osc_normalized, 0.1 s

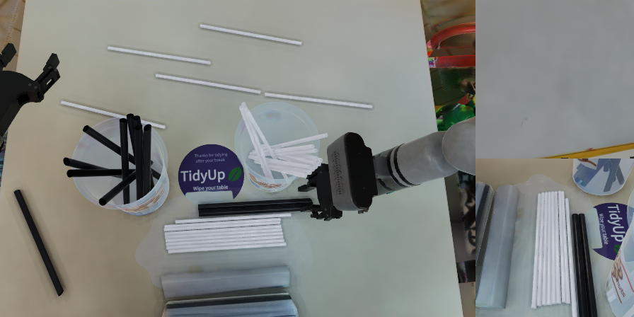R 337 -98 48, -2 51 -86, 100 6 1, 30. L 517 326 203, 93 -26 -26, -27 -96 1, 64. Camera 167 23 849, 29 0 -96, -1 -100 0

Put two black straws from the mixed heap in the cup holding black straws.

[0.004, 0.009, -0.054, -0.007, 0.001, 0.004, 0.07, 0.000, 0.000, 0.000, 0.000, 0.000, 0.000, -1.00]
